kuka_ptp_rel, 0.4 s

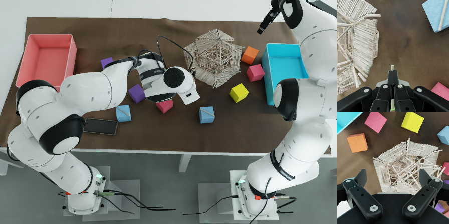R joints 11 11 -19 -82 17 86 121, 595 -383 338, -10 22 -97, -79 58 21, 88. L joints -40 3 -16 -129 29 157 35, 400 -87 166, 40 -26 -88, -83 30 -46, 3. Camera -175 9 1197, 39 0 -92, 3 -100 1

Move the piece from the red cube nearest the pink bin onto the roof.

L: PTP_REL {A1 -0.26, A2 6.83, A3 0.05, A4 7.84, A5 4.87, A6 -0.26, A7 3.13}
L: GRIP(0.0)
